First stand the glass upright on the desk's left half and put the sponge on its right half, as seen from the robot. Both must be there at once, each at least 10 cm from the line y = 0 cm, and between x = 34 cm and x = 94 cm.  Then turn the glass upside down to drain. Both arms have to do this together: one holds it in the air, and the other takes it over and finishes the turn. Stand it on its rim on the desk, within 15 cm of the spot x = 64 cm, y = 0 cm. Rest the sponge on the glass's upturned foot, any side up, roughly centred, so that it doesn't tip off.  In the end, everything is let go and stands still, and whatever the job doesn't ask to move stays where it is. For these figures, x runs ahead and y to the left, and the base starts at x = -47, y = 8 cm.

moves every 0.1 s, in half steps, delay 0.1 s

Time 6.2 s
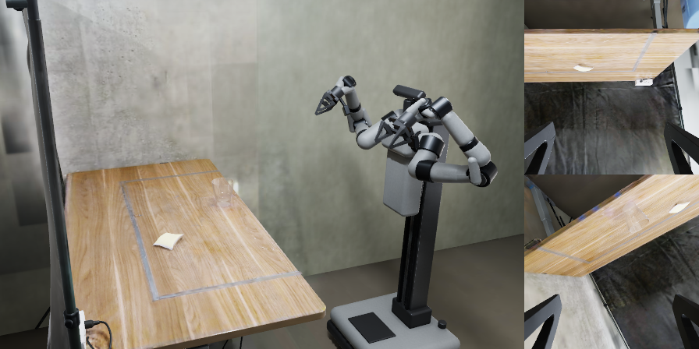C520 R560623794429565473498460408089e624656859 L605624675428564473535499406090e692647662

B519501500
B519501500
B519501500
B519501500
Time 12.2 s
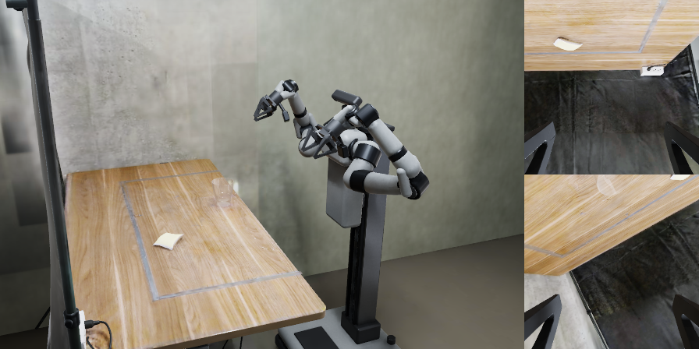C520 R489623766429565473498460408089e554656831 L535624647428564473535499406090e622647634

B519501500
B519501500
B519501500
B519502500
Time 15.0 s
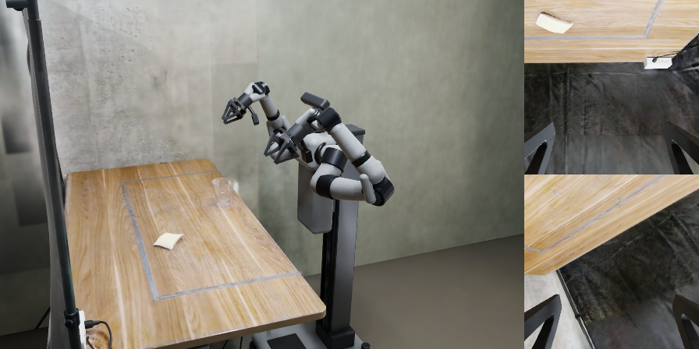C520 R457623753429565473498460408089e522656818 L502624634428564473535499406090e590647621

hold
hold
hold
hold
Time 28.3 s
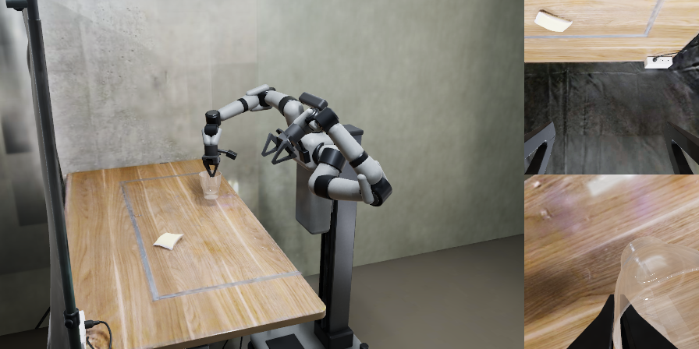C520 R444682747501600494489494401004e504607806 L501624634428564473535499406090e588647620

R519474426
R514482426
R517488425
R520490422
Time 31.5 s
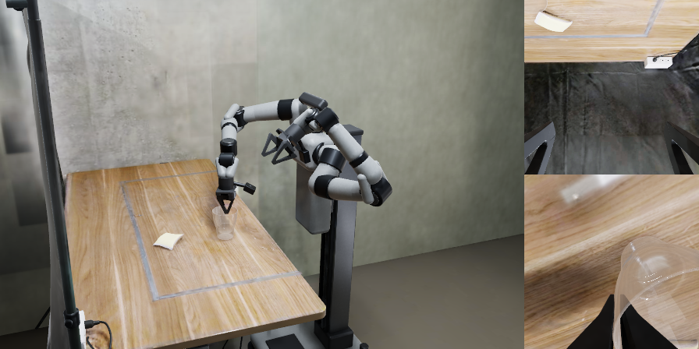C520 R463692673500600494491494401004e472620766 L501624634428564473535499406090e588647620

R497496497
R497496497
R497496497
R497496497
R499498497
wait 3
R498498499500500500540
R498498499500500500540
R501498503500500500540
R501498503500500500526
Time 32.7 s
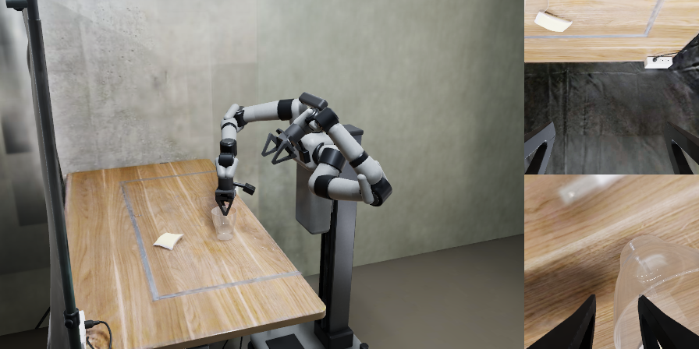C520 R463692673500600494491494401040e472620766 L501624634428564473535499406090e588647620

R499496502500500500513
R500496500
hold
hold
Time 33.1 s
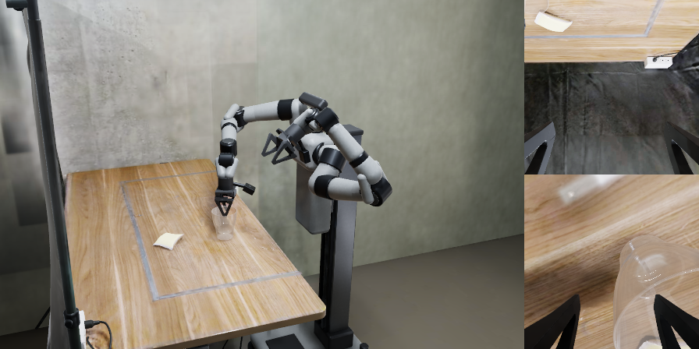C520 R463692673500600493491493401059e472620766 L501624634428564473535499406090e588647620

hold
R497454501
R496412499
R472406494498510499500
R458434491498520499500
R451474495498532493500
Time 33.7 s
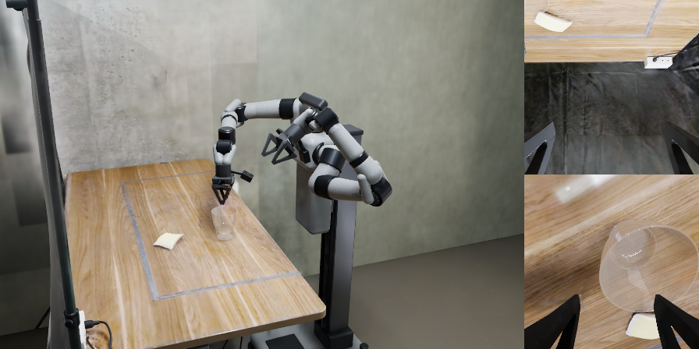C520 R460678671500600491486491401059e473616766 L501624634428564473535499406090e588647620

R451490493496536492500
R456492486494536493500e500490483
R458498487495538492500e501490481
R454496485494538493500
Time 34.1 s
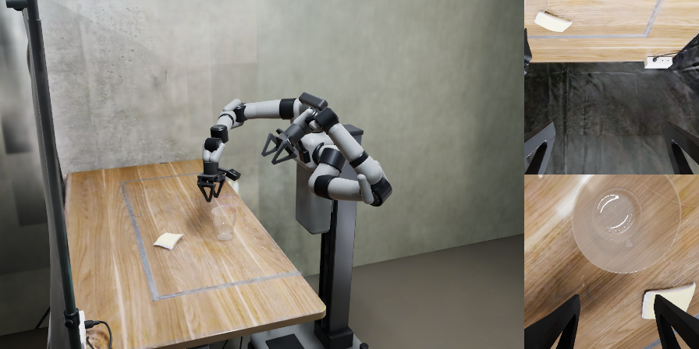C520 R449676670503599488460490409059e472616764 L501624634428564473535499406090e588647620

R455494484493536495500
R456492482491536495500
R457496482492538493500
R457498482493538491500
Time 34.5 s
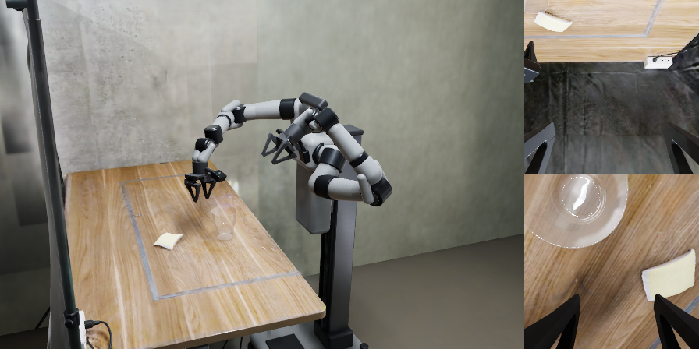C520 R440676668502599484440489421059e472616761 L501624634428564473535499406090e588647620

R457498482492536493500
R456496482492536493500
R457498482492538493500
R457498482492538493500
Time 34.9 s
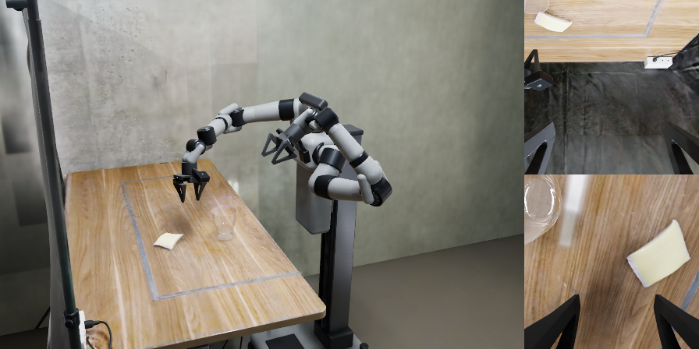C520 R429676666501598479418489444059e470619756 L501624634428564473535499406090e588647620

R458498480493536491500
R457500482492538493500
R457502482492538493500
R464514482493536491500
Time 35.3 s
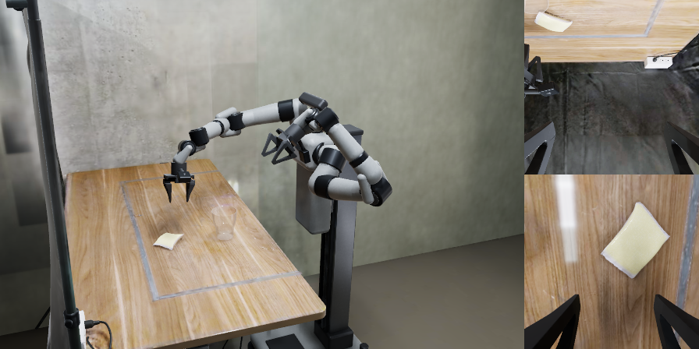C520 R419676663498596474405490470059e469622749 L501624634428564473535499406090e588647620

R466522483494536493500
R480536486494536493500
R490544488492536493500
R499546491493534491500
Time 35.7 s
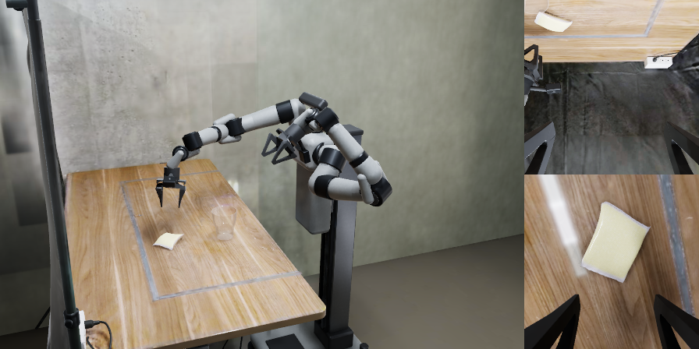C520 R412681661494595470400493497059e468627742 L501624634428564473535499406090e588647620

R503542497495530492500
R506532496496522494500
R506516496497512497500
R507510492497510497500
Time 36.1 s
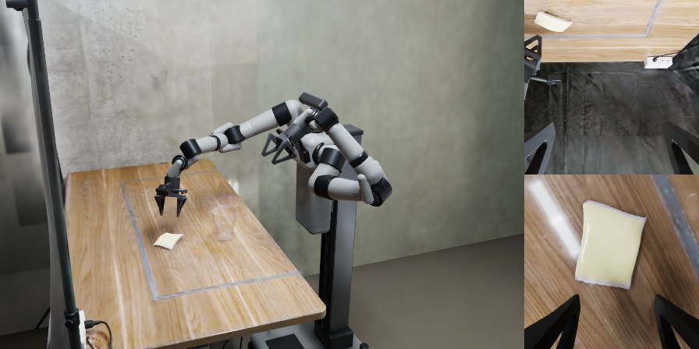C520 R411689662492595469401497516059e468634740 L501624634428564473535499406090e588647620

R505508491497510497500
R505512493497510497500
R506514496497512497500
R503514497497512497500
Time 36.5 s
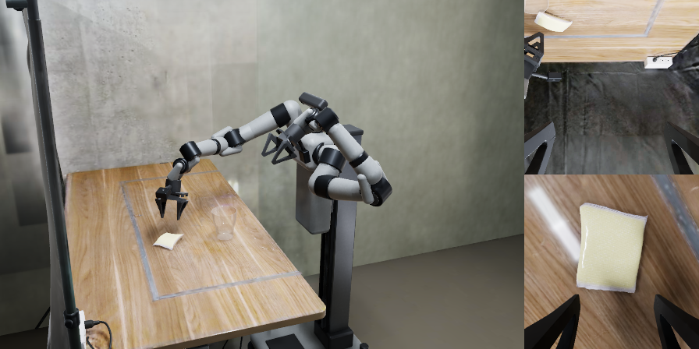C520 R411692662490594468403498524059e468638739 L501624634428564473535499406090e588647620

R507514494495510496500e502506494
R507508494497506497500e501496496
hold
R496494499
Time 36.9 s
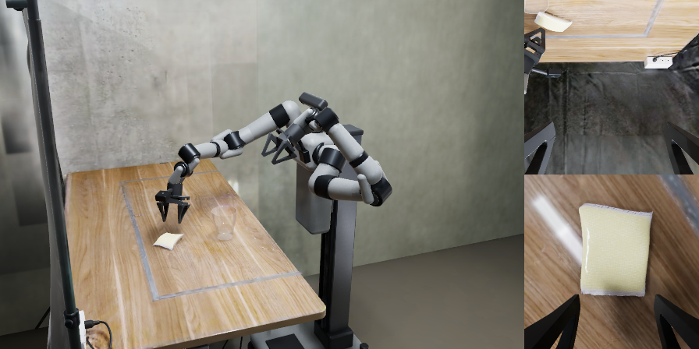C520 R413695661491594467405502530059e468641738 L501624634428564473535499406090e588647620

R499492496
R499492496
R499494497
R499496497
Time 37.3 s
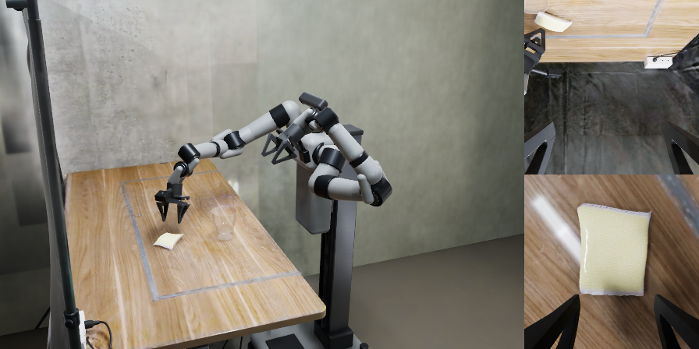C520 R413695661491594467405502531059e468640738 L501624634428564473535499406090e588647620

hold
hold
hold
hold
R499516480500506500530
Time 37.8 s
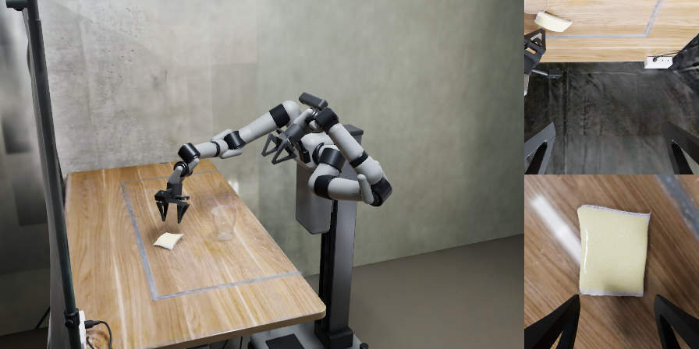C520 R413694661491594467405501531059e468640737 L501624634428564473535499406090e588647620

R497532461500514500530
R506524462498508499518
R510530474497502497500
R497534486498504499500
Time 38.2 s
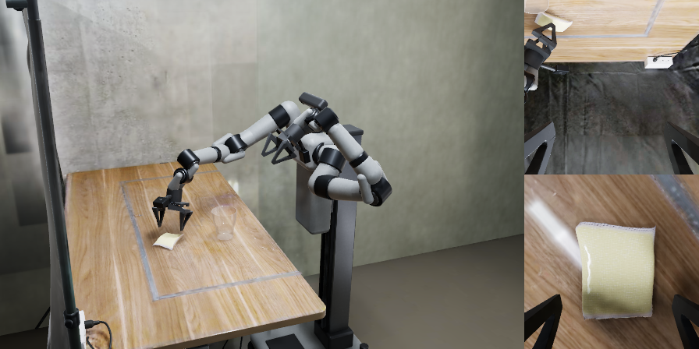C520 R412699655488594468407501536088e470642730 L501624634428564473535499406090e588647620

R492540493501508498500
R500534489e508496477
R502512490
R501506492
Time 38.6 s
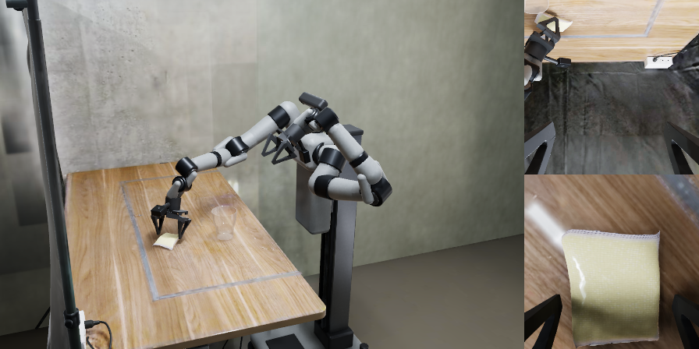C520 R411706654488594468408501539088e471644726 L501624634428564473535499406090e588647620

R498508493
R501512492
R499514496
R498514495
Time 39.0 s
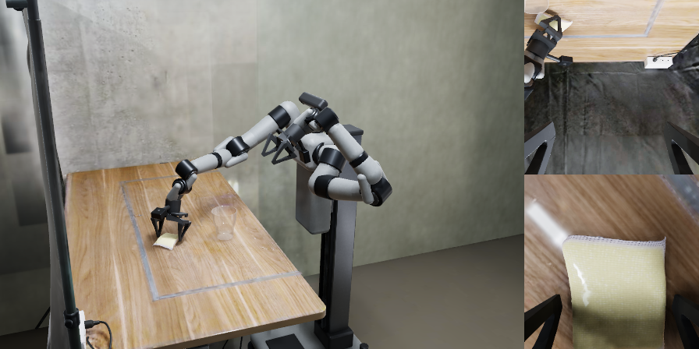C520 R411708652488594468408501538088e472643724 L501624634428564473535499406090e588647620

R499516496
R502512494
R503506497
hold
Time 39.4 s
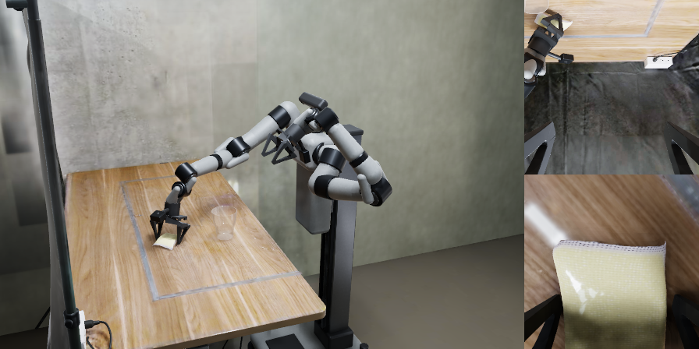C520 R410710652487594469408500539088e473643723 L501624634428564473535499406090e588647620

hold
hold
hold
hold
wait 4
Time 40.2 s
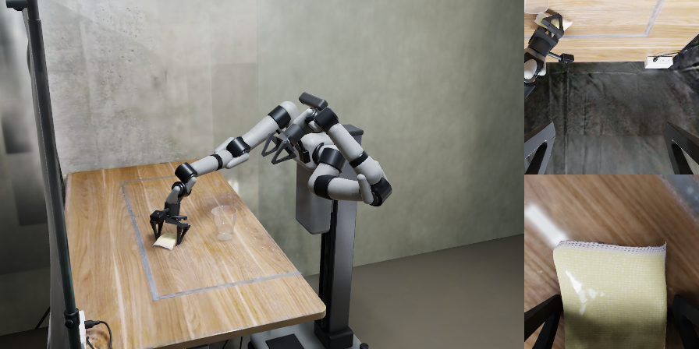C520 R410710652487594468408500539088e473643723 L501624634428564473535499406090e588647620

R502500501500500500495
R502500501500500500495
R502500501500500500490
R499498502500500500490
R499500502500500500490
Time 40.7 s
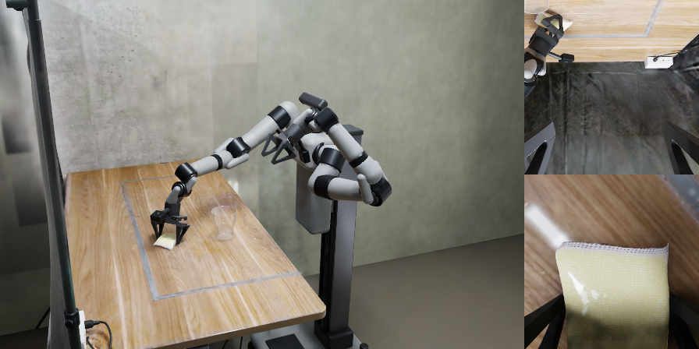C520 R410710652487594468408501539078e473644723 L501624634428564473535499406090e588647620

R499498502500500500490
R500496500500500500490
R500498500500500500490
R500498500500500500495
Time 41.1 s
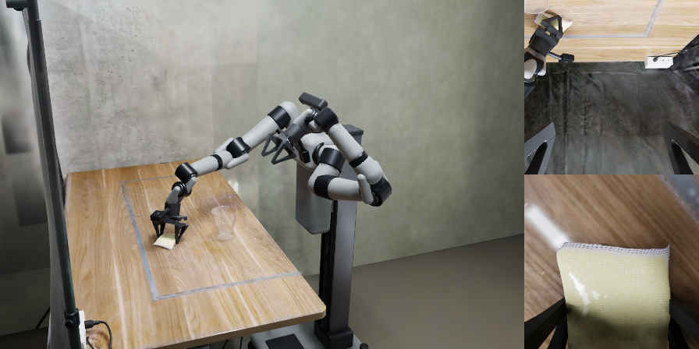C520 R410710651487594467408501539070e473644723 L501624634428564473535499406090e588647620

R500496500500500500495
R500468506500498500495
R502438513500496500505
R496430516
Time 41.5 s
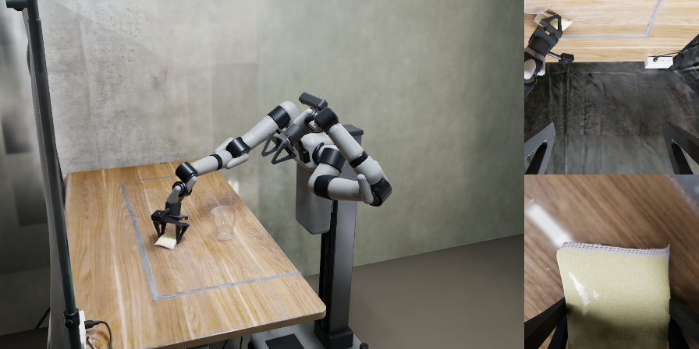C520 R412709652489594467407502538069e472643725 L501624634428564473535499406090e588647620

R490432533500484506500
R501446551501468503500
R493460576501464503500
R485464582500466506500
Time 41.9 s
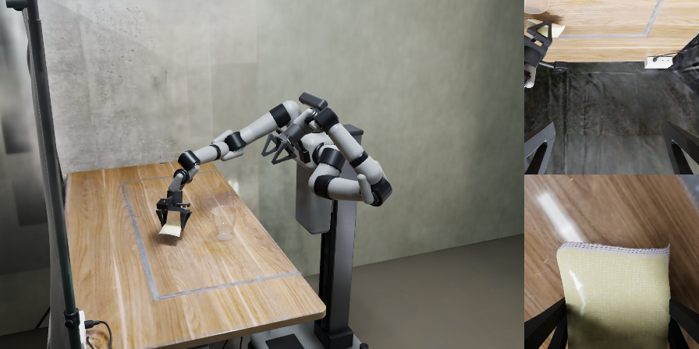C520 R414700657495594466403503525069e469640734 L501624634428564473535499406090e588647620

R493474578499466504500 L489514507505498493500
R498480576499464504500 L480532514509494486500
R498480576499464504500 L474542518511492481500
R497482578501464504500 L472544518511494481500
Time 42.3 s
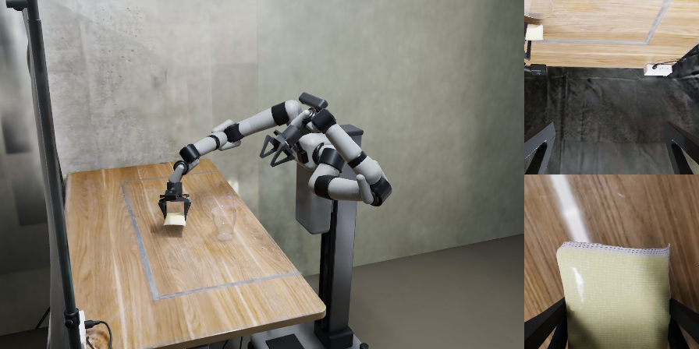C520 R415698672503594465400503499069e467635753 L500627635430566473537502407090e588647620

R497478578501464504500 L473538516511494481500
R498480576501464504500 L474538518511494483500
R498482576500464504500 L473540520511494483500
R498484576500464504500 L473536520510494484500
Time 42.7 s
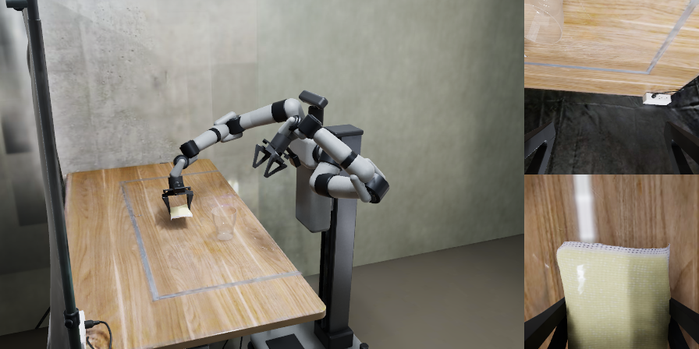C520 R417698688513593467405503469069e469629769 L494638638443579478543505410090e584644618

R500484577500462504500 L474538518511492483500
R500486575500462504500 L474540518511494483500
R502490575501464503500 L474540518511494483500
R502490575501464503500 L474536518510494484500
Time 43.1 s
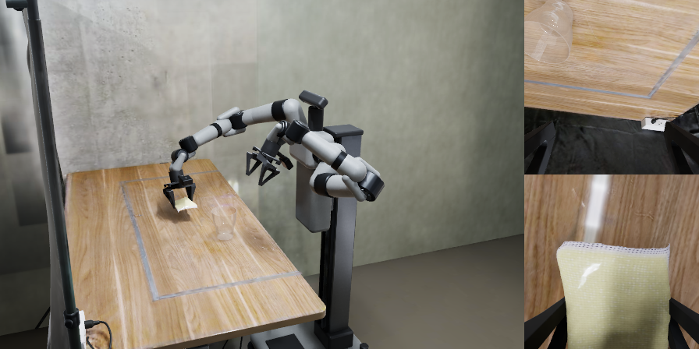C520 R418696703521593471417502444069e473627779 L489646642454587482548507413090e579641616

R500488575501464503500 L472540518511494483500e474466484
R495486577501464504500 L472540518511494483500e472460483
R498488576500464504500 L473522520509494488500
R500492577501464503500 L470512517507494492500
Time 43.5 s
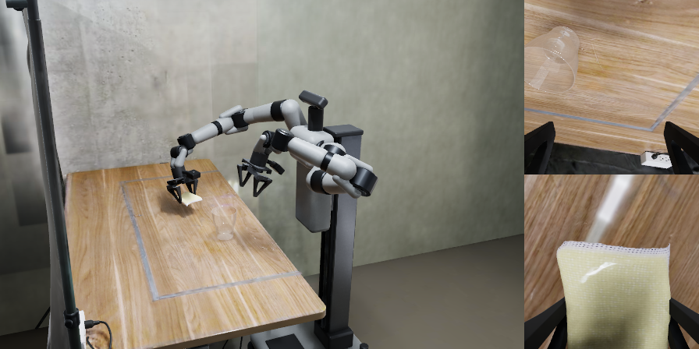C520 R421696715528593477433501426069e475626784 L485657645469594488553507415090e574637614

R500492577501464503500 L472534518510494484500
R500492577501464503500e505488504 L471536515512492483500
R500498577501464503500e503488499 L471538515512492483500
R501498573501464503500 L472538518513492483500e460458498
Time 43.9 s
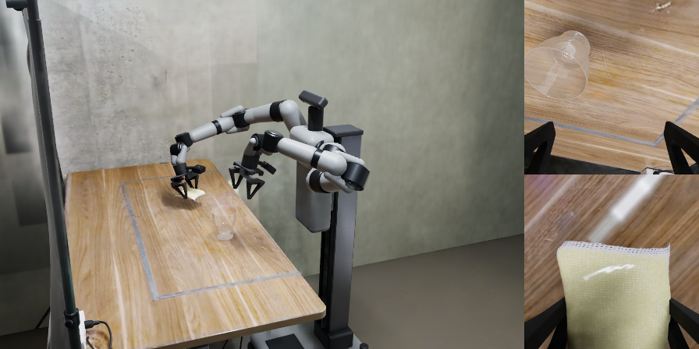C520 R422697731533593485455501411069e476627788 L479660649476597492557508418090e568632613

R498504557499466504500 L474536518512494483500e461452501
R497514548499470504500 L477522517507496488500
R501520537501476503500e489500477 L481508517505498493500
R499520515501484503500e488494470 L484510509507496494500
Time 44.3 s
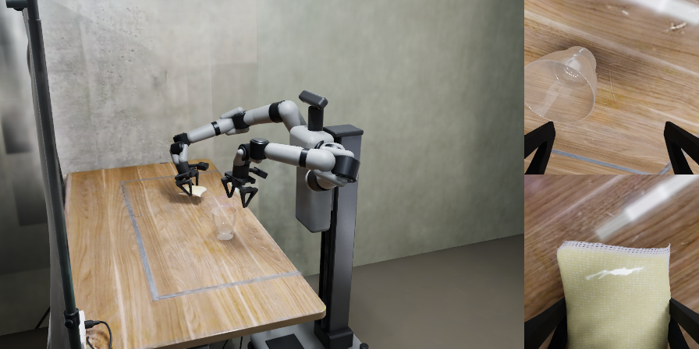C520 R424701746536593494479501402069e476629787 L474670652489599500562507422090e560625613

R491512497499490504500 L487510506506496494500
R487504489496492505500 L489506507504496495500e485472505
R490506492497494503500 L492508505504496495500e488472504
R494510498499496502500e491492473 L494502506
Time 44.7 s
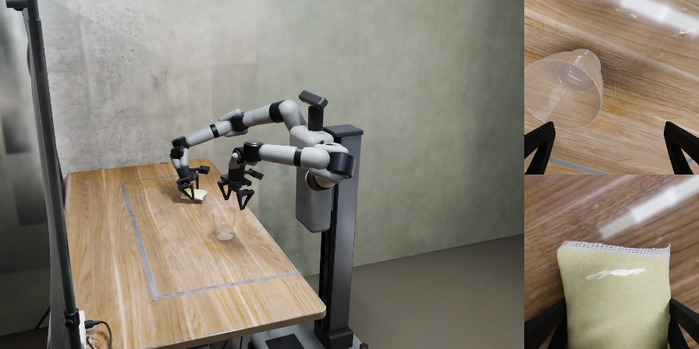C520 R424705748536593497486502401069e474630784 L472672653492600503564507423090e556623613

R494508498499496504500e492486469 L492496510502500501500
R490498492498494506500 L495500507503498497500
R500500500500500500500 L500500500500500500500 B500500500
R500500500500500500500 L500500500500500500500
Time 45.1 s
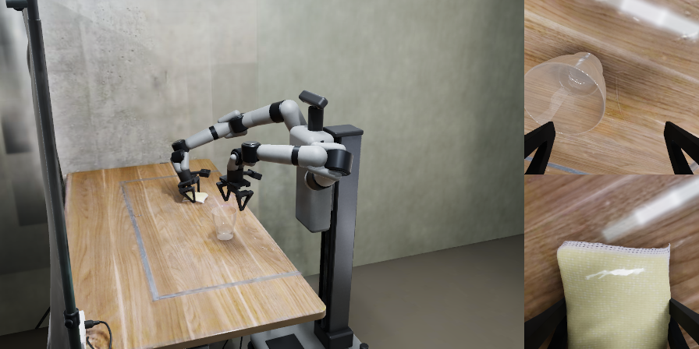C520 R425709750537593498487503401069e473631781 L471674654495600504564506424090e555621614

hold
R494496498
R496496501 L498496499
R496496499501500503520 L498496499500500500460
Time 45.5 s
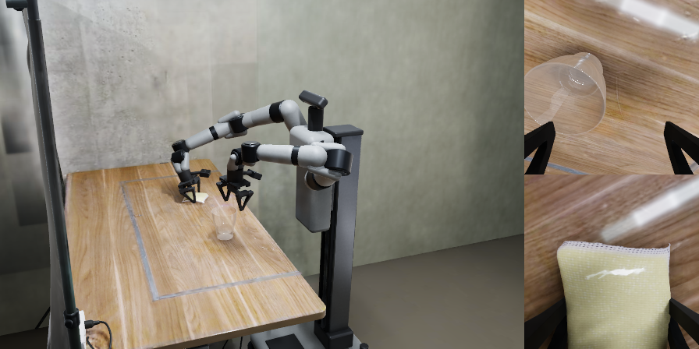C520 R426710750538593497486503401069e473631781 L471674654495600504564506424090e555621614

R496496499501500503520 L500498500500500500460
R494496498499500502514 L500498500500500500466
R500500500500500500500 L500500500500500500487
R500500500
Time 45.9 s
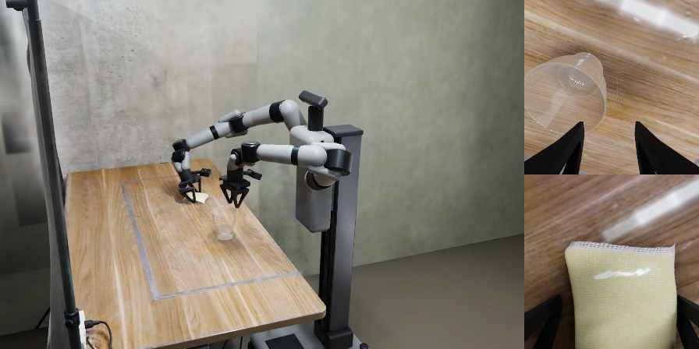C520 R426710752538593498486503401088e474631782 L471674654495600504564506424041e554621614

hold
hold
R498476495
R497456490
R495430492496500505500
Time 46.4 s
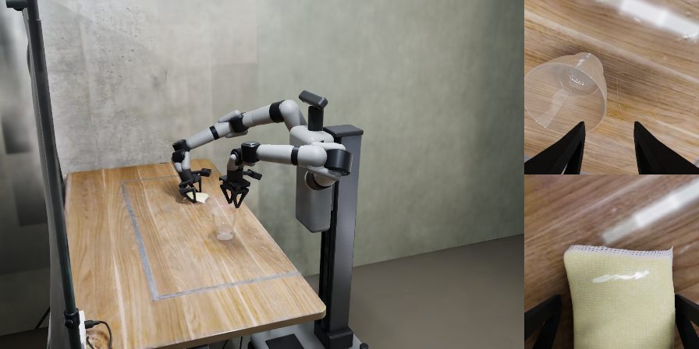C520 R427709752540592498486503401088e474630782 L471674654495600504564507424040e554621614

R488410491492498510500e516434504
R487436500497500509500e511446493
R488452491488498515500 L495528502e491490501
R494456483479496516500 L489556507503498499500e482494502
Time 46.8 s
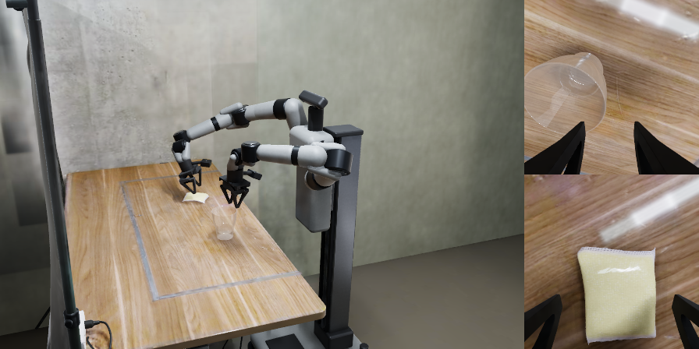C520 R427698751536593494486500401088e476622783 L471675654494600504564507424040e554621614

R498460493482494515500 L494562511
R495454492480496518500 L496562511
R496448482475494523500 L498568510
R494456487481496517500 L505548508
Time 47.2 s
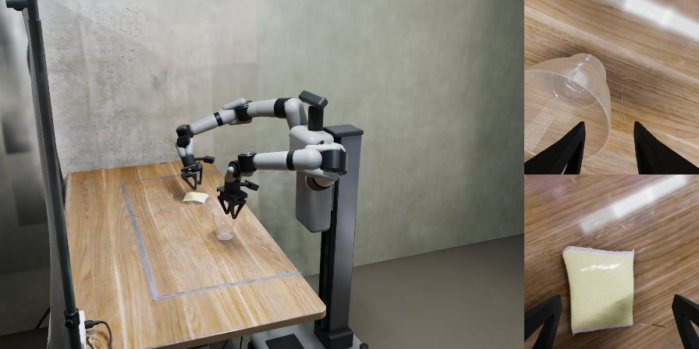C520 R428693748528594482490485402088e480618788 L468686654493600505565508425040e551621614

R497458490483496517500 L506520507
R501454481475494521500 Le494478504
R497462484482496515500 Le494476504
R496472494487500512500 L499494502
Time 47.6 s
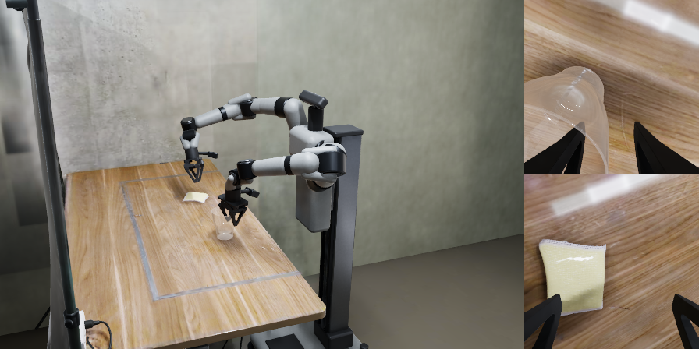C520 R428686744518594469497469405088e485615795 L469692655496600506566507425040e550622614

R499472485484498515500 L499492502
R500466483482496515500
R496474494490500509500
R498480493493500508500
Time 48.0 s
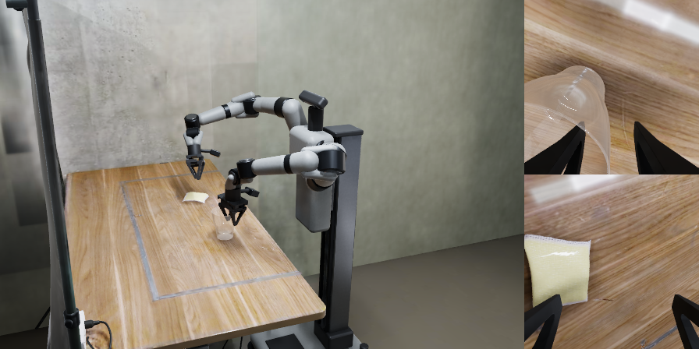C520 R429682742512591461501461408088e488614799 L469692656495600506565508425040e549621614

R498478489490498509500
R496474488490498511500 Le497484503
R495476492490498511500 Le497486503
R497476490490498509500 L497496501
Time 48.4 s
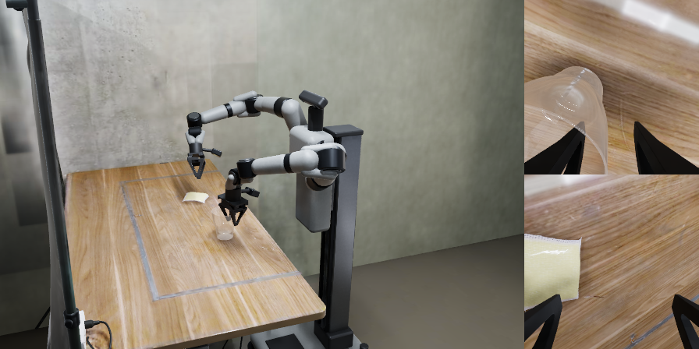C520 R430680741509589456504455411088e490614801 L470692655496600505565507425040e549620614

R497478490490498509500
R495480492493500508500
R492484497
R494486498
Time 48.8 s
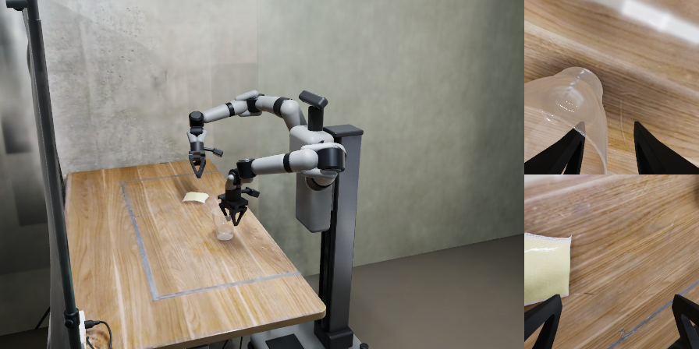C520 R430679739506587452506451413088e492613802 L470692655496600505565507425040e549620614

R495486496
R495486496
R493486495
R494488498
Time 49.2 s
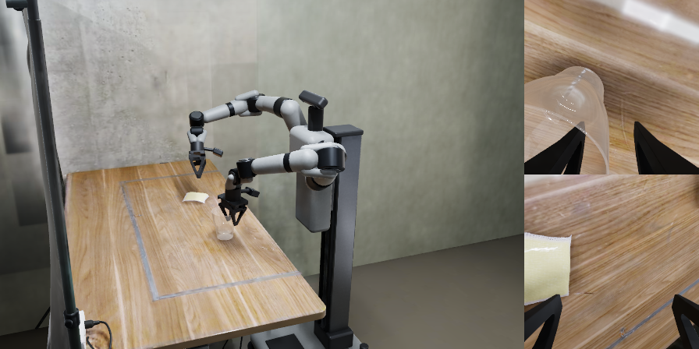C520 R430679740506587451506451413088e492613802 L469692655495600505565507424040e549619614

R496492499
R498494499
R498494499
R498496499
R498496499
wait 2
L502498501501500498461
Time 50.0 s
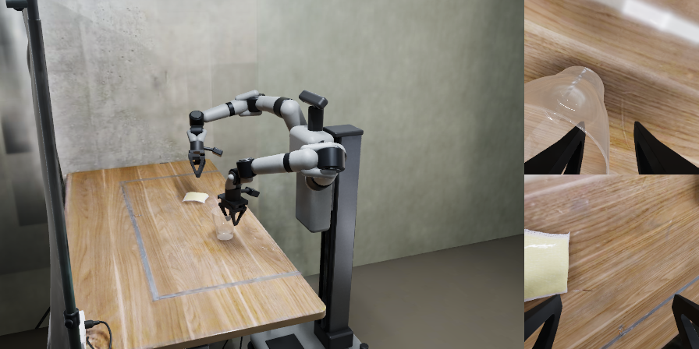C520 R429678739505587451506451413088e492613802 L469692655495600505565507424040e549619614

L500498500500500500461
L500500500500500500476
hold
hold
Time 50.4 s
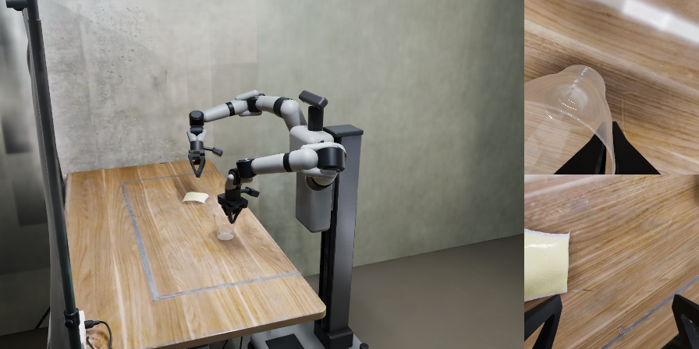C520 R429678739505587451506451413088e492613802 L469692656495600505565507424005e549619614

hold
L499468502504500501497
L499438504507500505497
L495440502507500505497
L486448503516502514497
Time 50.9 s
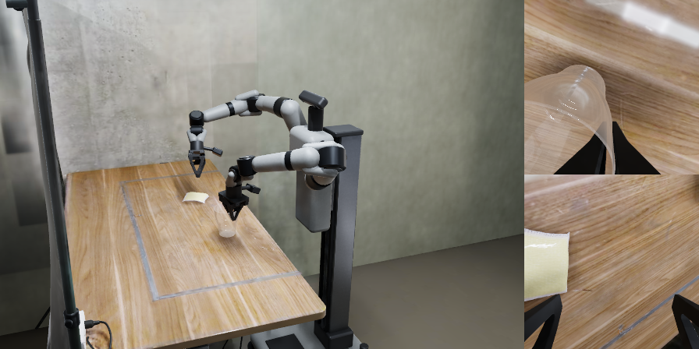C520 R429678739505587451506451413088e492613802 L470687656496600508565508424005e551619614

L488458509529506519497
R505488485488496498500 L485458512536506524497
R513478471477494494500 L483462511537504522497
R517478466473492492500 L482464515537504522497
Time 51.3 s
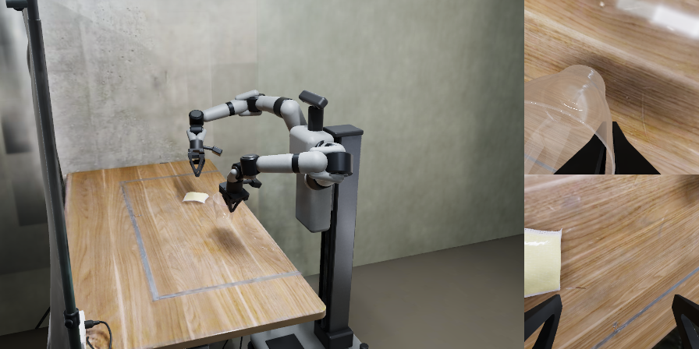C520 R429675737505584446507446416088e492613802 L469681658486595527560529425005e556623613

R521488467474492490500 L480464514534504523497
R519486466474492490500 L481464517534506523497
R521484465472492490500 L481466518534506523497
R522482463471490492500 L479470518537504522497
